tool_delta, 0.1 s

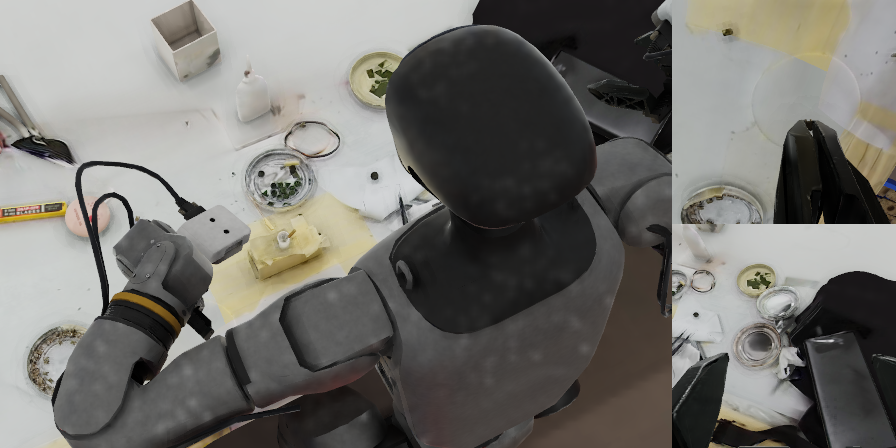R 294 876 619, -62 59 52, 67 6 74, 82. L -150 1012 406, 10 99 9, 74 -1 -67, 3. Camera 1068, 0 89 45, 100 0 0

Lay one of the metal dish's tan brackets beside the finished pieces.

R500500500 L522524512497498513497
